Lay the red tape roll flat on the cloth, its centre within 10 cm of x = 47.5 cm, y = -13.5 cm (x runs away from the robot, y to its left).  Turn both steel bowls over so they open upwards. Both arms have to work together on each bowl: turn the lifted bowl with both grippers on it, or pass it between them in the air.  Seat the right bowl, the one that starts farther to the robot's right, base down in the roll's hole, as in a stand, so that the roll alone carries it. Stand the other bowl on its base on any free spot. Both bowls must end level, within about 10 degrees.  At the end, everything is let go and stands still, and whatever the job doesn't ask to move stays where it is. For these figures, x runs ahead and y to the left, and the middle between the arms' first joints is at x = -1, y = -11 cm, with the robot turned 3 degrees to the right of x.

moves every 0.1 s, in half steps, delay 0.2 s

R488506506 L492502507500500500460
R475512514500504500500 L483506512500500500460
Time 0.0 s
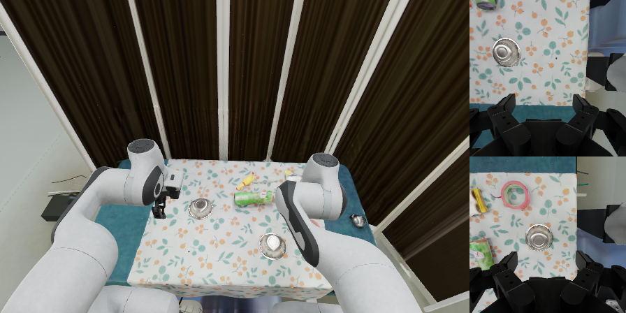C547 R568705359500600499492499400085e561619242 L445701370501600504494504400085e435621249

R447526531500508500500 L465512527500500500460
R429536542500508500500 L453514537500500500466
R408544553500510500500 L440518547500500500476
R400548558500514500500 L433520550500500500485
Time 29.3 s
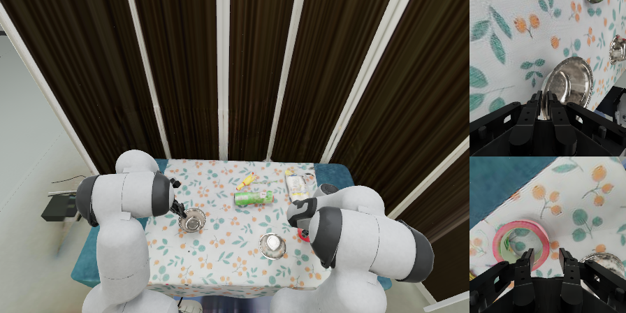C547 R594764376500600500434500425038e573616301 L449767396552581474572441463009e441628334

R502526504 L502506504
R500516503 L502506501
R500508503500500500462 L502508501501500498523
R502504501500500500462 L502504501501500498523
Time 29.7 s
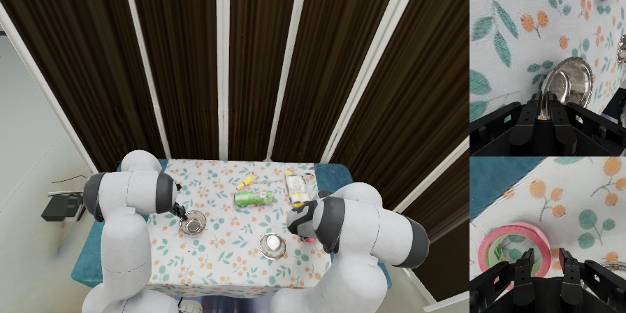C547 R595772376500600500434500425038e577620308 L449772396552581474572441463009e442631338

R502504501500500500465 L500500503501500498522
R500504500500500500474 L502500501501500498513
R500502500500500500484 L495488504
R500504500500500500485 L486478505
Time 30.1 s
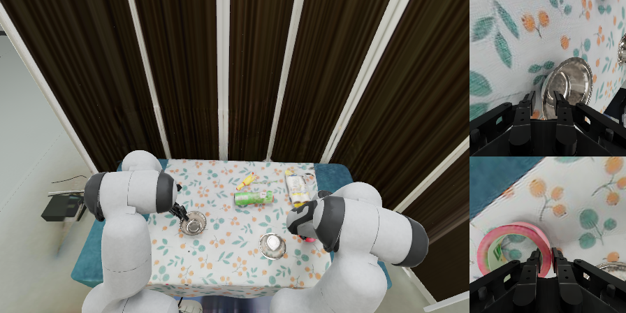C547 R595772376500600500434500425016e577620309 L449773396553581474572441463030e442631338

R500484500500500500485 L474456511500500500506
R500466500500500500485 L469442512497500500506
R500430500 L474426511
R498408499 L480418507
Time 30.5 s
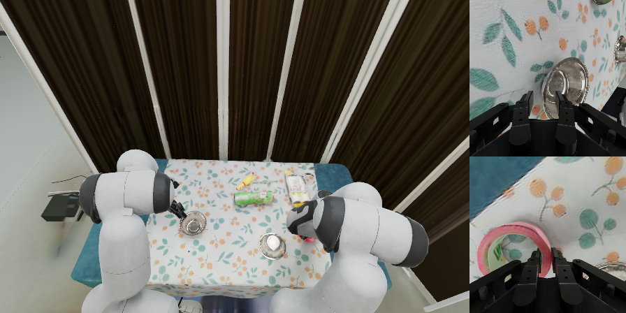C547 R595771376500600500434500425015e576619307 L446767398553581475572441463036e440629336

R498428496 L488428503
R498464496 L492446501
R498490496 L493464500
R500488500 L494472501
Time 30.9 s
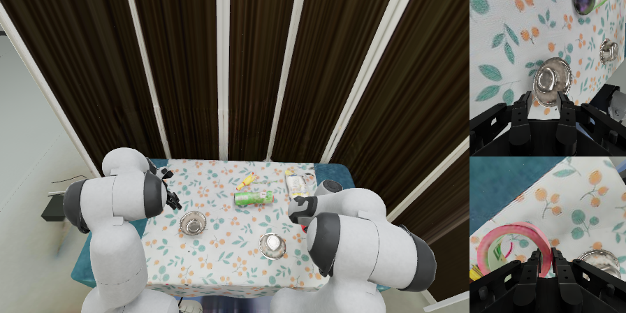C547 R595757376500600500434500425015e570615296 L442753400553581474571441463038e438625329

R499482502 L494472501
R498488499 L496478499
R498494499 L497484498
L497486498
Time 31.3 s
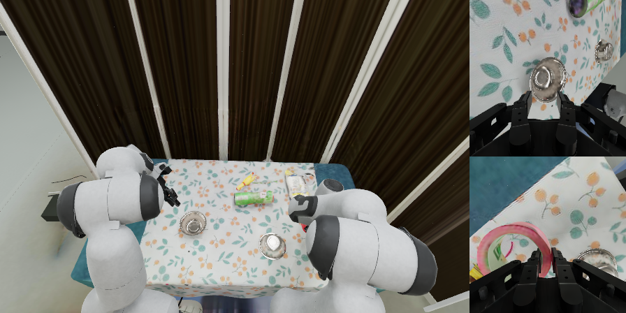C547 R595755376500600500434500425015e569614294 L441746401553581474571441463038e437623326

L496484499
L496482499
L497482500
L498490499
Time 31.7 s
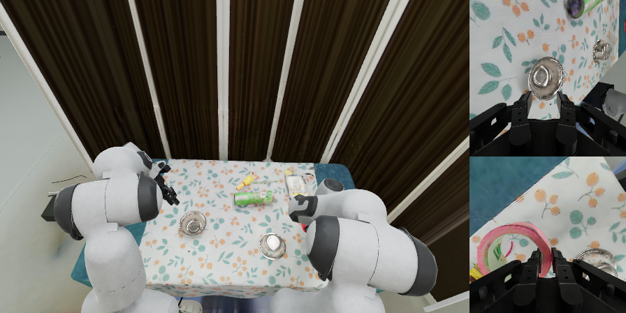C547 R595754376500600500434500425015e568614294 L440743401553581474571441463038e437622324

hold
hold
hold
hold
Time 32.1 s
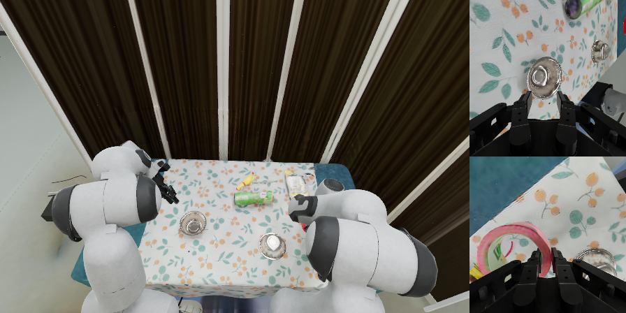C547 R595754376500600500434500425015e568614293 L440741401553581474572441463038e437621323

hold
R483500502
R466500505
R431500506
R408500506
R391500509
R390500510
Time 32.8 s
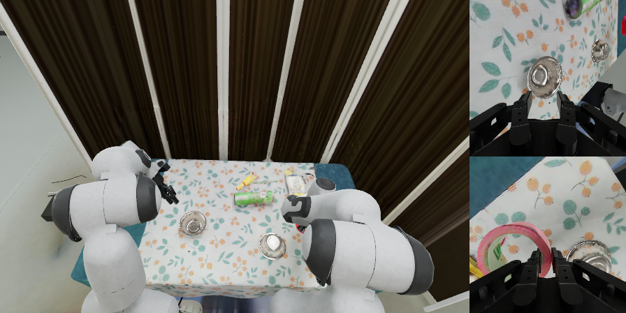C547 R585754377499600500434499425015e566614293 L440741401553581474572441463038e436621323

R393500510
R393500510
R390500510
R392502512
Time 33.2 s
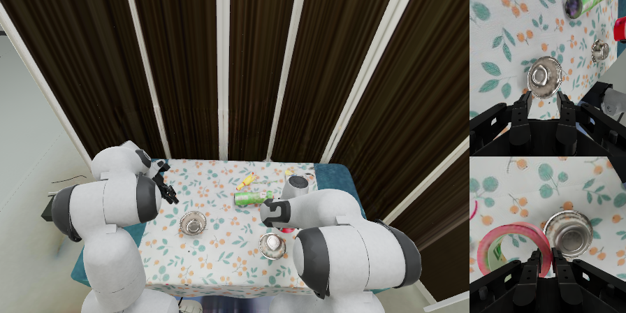C547 R564754378500600500434500425015e562613292 L440741401553581474572441463038e436621323

R392504512
R393502513
R390502513
R392502514
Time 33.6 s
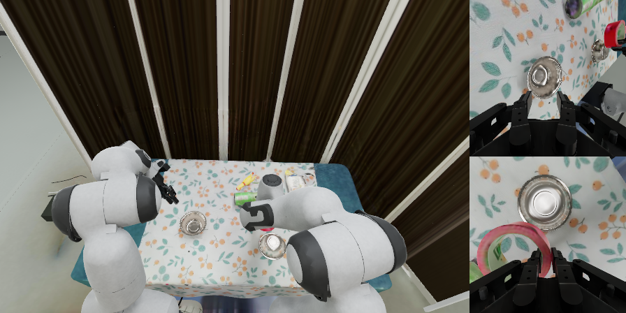C547 R537754380499600500434500425015e558614295 L440741401553581474572441463038e436621323

R398504514
R402508511
R428524509
R451540509
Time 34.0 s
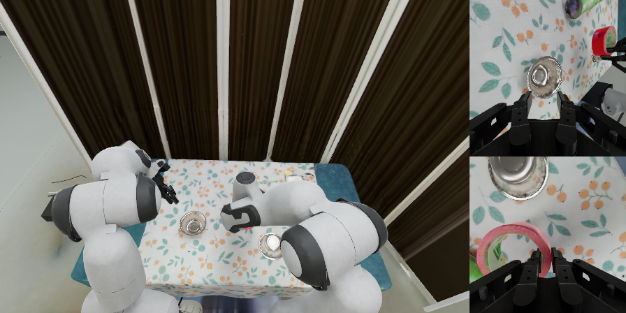C547 R514754382499600500434500425015e556617302 L440741401553581474572441463038e436621323

R484558508
R497566508
R502556504
R501546506
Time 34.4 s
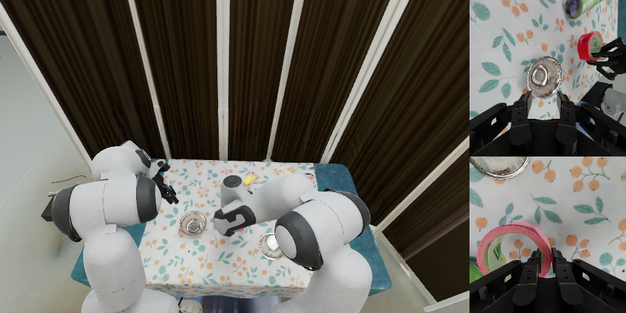C547 R505761382499600499434499425015e555621311 L440741401553581474572441463038e436621323

R498526506
R499518504
R499510504
R501508506
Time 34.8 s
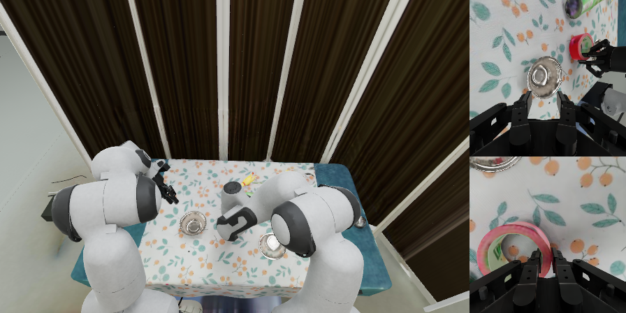C547 R506771383500600499434499425015e554625319 L440741401553581474572441463038e436621323

R499508504501500498523
R500506503501500498523
R499504502500500500523
R500504503500500500521
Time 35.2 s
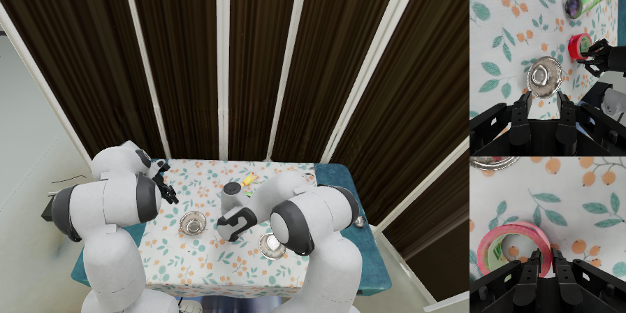C547 R506772383500600500434500425015e554626320 L440741401553581474572441463038e436621323

R500492503500500500513
R502482501
R506456499
R511438496
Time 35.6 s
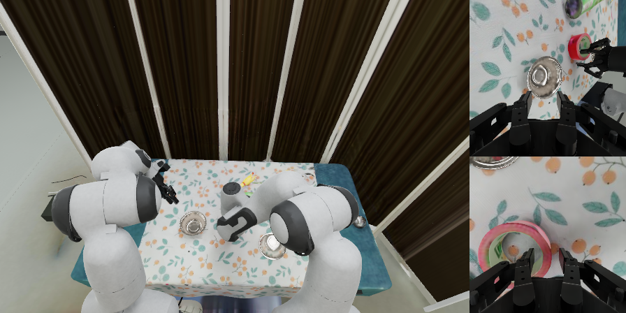C547 R506772383500600500434500425038e553626320 L440741401553581474572441463038e436621323

R534436488
R556444482
R584466475499498502540
R596478472499494502540
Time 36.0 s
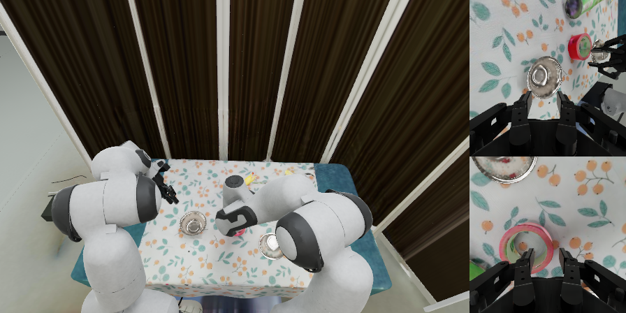C547 R510759382501600500434501425038e555619309 L440741401553581474572441463038e436621323

R603496469500490500540
R603504472502488501535
R598510473502488501527
R594508475499488502518
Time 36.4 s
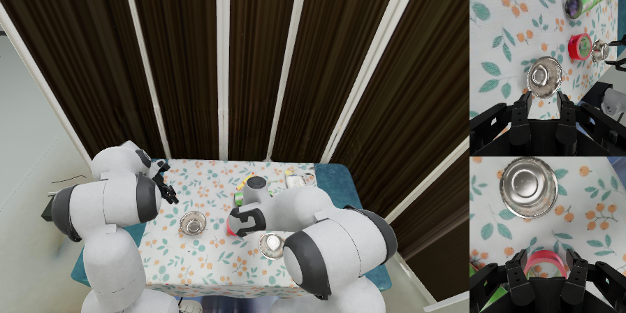C547 R530756377501600500438500421063e557615296 L440741401553581474572441463038e436621323

R566504485500490500509
R543502489
R514502495
R505502496
